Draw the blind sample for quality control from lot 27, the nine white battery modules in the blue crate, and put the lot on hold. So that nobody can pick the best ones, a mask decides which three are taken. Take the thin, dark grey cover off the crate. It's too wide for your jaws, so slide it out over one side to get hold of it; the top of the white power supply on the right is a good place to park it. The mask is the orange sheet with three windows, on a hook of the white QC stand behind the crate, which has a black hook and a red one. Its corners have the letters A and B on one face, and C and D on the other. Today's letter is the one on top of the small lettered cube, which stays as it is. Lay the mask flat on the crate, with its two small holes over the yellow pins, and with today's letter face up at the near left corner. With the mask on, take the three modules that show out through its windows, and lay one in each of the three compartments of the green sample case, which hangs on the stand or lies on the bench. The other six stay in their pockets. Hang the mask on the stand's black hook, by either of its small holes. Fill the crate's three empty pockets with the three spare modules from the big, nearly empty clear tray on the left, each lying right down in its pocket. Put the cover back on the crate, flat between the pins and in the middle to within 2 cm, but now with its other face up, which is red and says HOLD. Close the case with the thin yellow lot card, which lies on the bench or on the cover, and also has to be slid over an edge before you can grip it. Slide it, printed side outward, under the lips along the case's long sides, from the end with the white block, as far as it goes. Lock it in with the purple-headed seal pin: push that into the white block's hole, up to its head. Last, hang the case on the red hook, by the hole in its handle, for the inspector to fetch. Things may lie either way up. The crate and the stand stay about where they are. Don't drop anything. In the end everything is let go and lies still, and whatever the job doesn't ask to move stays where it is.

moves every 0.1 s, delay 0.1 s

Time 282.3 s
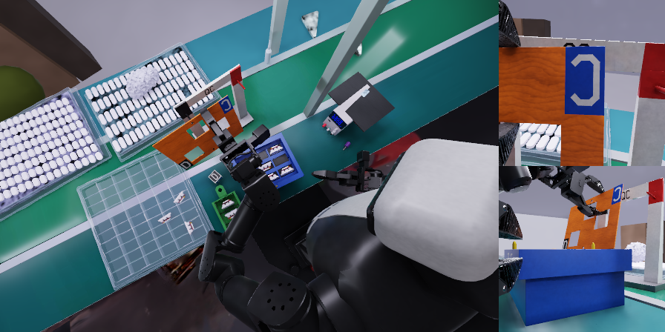C579 R567703283401500516500600500020e676640236 L462663329445527579520596482078e485659202

L501511499505497509490e518510497
L503510499504498507490e515508497
L503507499503499506490e511505497
L503504499502499504490e507503499
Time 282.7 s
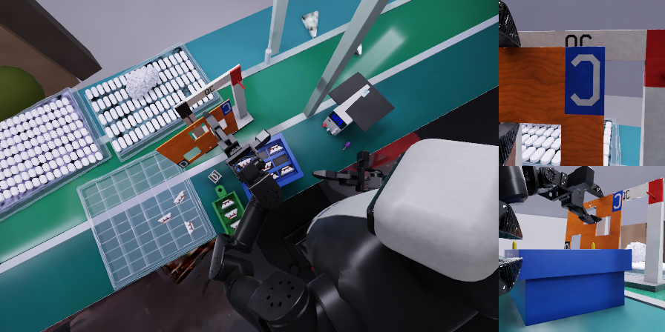C579 R567703283401500516500600500020e676640236 L461666328439514578509599490078e491662201

L502502500e503501500
hold
hold
hold
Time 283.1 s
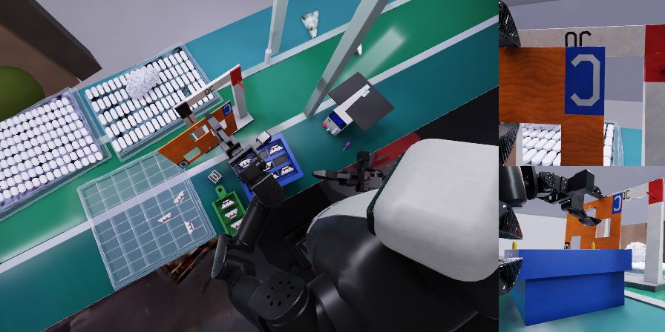C579 R567703283401500516500600500020e676640236 L462667328438511578507599491078e492663201

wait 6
L497501503500501499490
L494501507
L493500505499501500490
L494500504
L494502505
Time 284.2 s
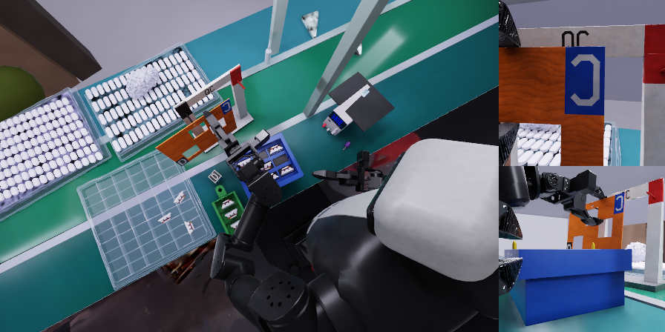C579 R567703283401500516500600500020e676640236 L461667330440512579507599491078e492662202

L493502506
L494501506
L496501504
L497501504
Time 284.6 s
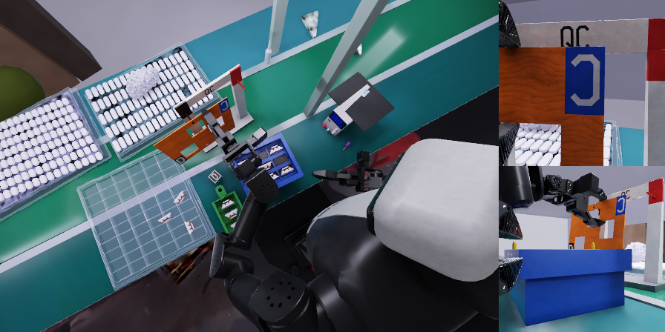C579 R567703283401500516500600500020e676640236 L459668332440512579507599490078e491662203

L497502505
L496501505
L496501504
L496500503
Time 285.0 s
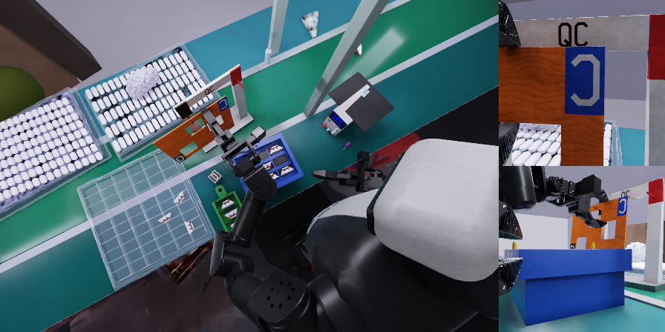C579 R567703283401500516500600500020e676640236 L458669334440512579507599490078e491662204

L497501503
L498501503
L498501503
L498501503
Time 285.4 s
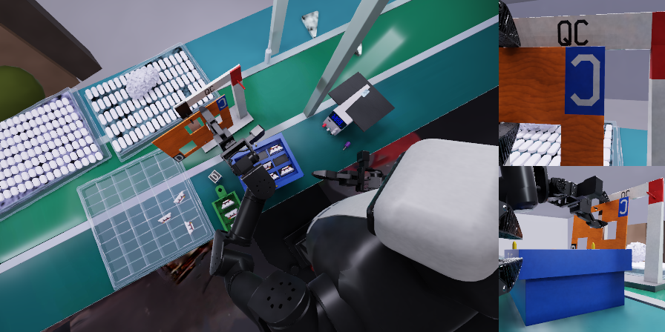C579 R567703283401500516500600500020e676640236 L457669335440512579507599490078e491662205

L497500503
L497501503
L497501504
L497501504
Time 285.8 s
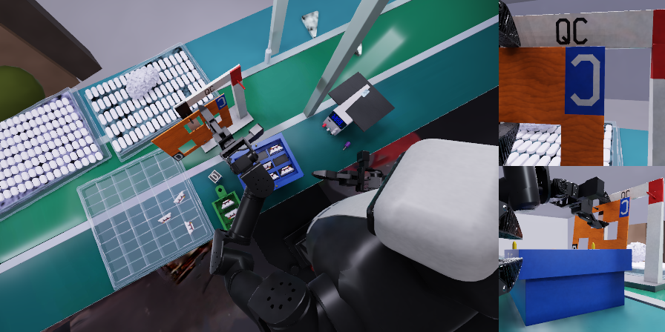C579 R567703283401500516500600500020e676640236 L456669336440512579507599490078e491662206

L497500503
L497501503
L498501502
hold
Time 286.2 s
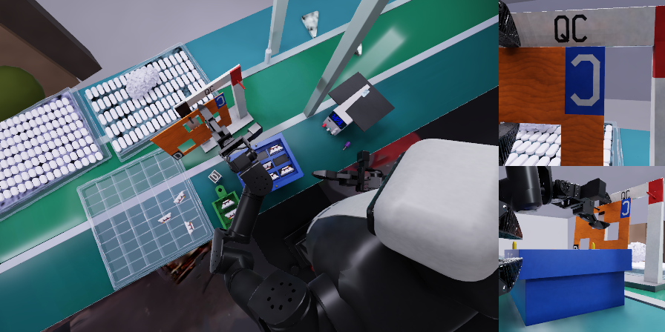C579 R567703283401500516500600500020e676640236 L455670338440512579507599490078e491662207

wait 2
L500501500
L500502500
L500502500500500499514
L500501499500500499512
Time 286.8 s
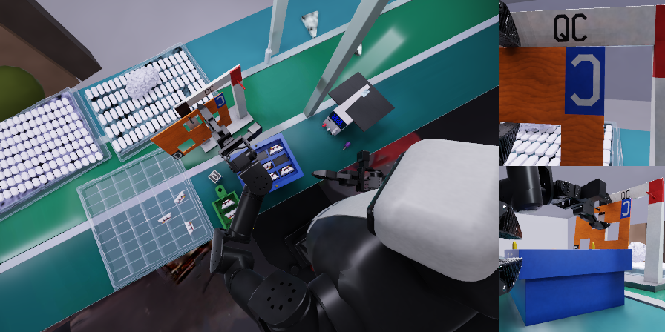C579 R567703283401500516500600500020e676640236 L455670338440512579507599490078e491662207

L500501499500500500510
L501502499500500500505
L500503499
L500503500
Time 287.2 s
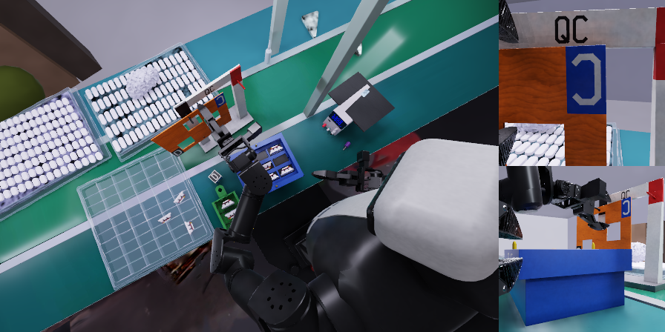C579 R567703283401500516500600500020e676640236 L455669338440512579507599491088e491662207

L500503500
L501502499
L502502497
L504501495
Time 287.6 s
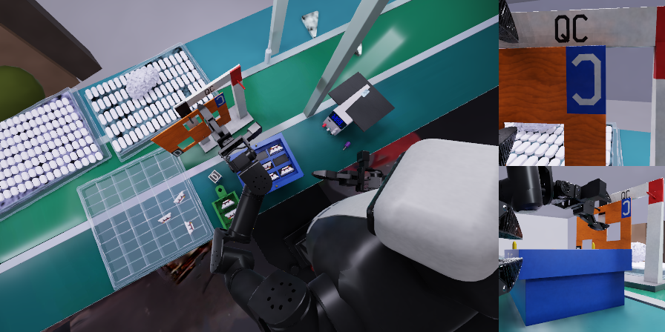C579 R567703283401500516500600500020e676640236 L455669338440512579507599491088e491662207

L504502494
L504503495
L503503495
L503503495
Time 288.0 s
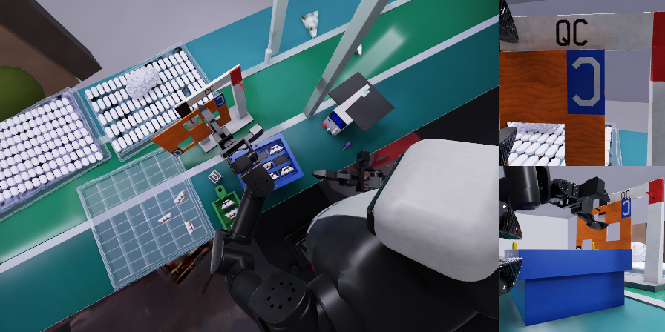C579 R567703283401500516500600500020e676640236 L456669336440511579507599491088e492662206

L502503496
L502503496
L502502495
L503503495
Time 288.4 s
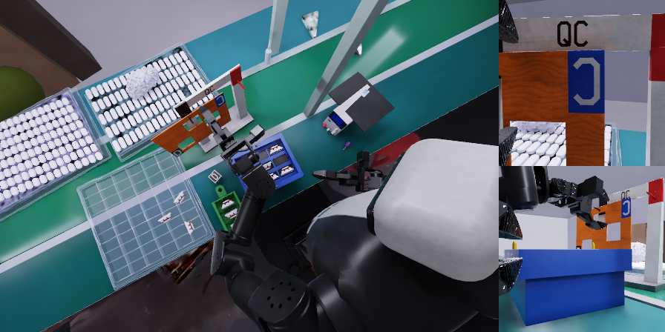C579 R567703283401500516500600500020e676640236 L457669335440511579507599491088e492662205

L503503495
L503503495
L503502495
L503503495
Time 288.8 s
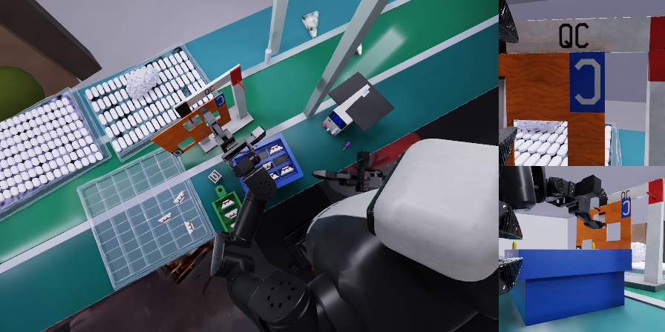C579 R567703283401500516500600500020e676640236 L458669334440511579507599491088e492662204

L503503496
L502503496
L501503497
L500503498
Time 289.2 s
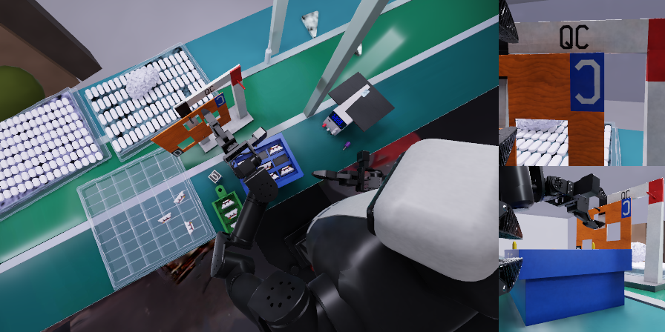C579 R567703283401500516500600500020e676640236 L459668333440511579507599491088e492662203

L500503499
L500503499
L500503499
L500503499
L500503499
L500503499
L500502499
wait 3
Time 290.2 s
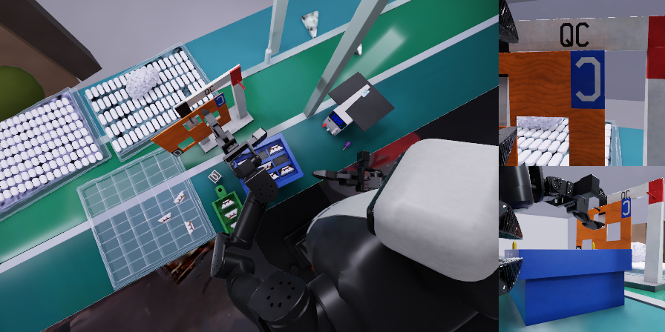C579 R567703283401500516500600500020e676640236 L459669332440512579507599491088e491662202

L494501496498501499500e494498494
L481500487493504497500e481491479
L469492476489507497500e468481464
L467479468487508500500e461473457
L478472470488509502500e465470460
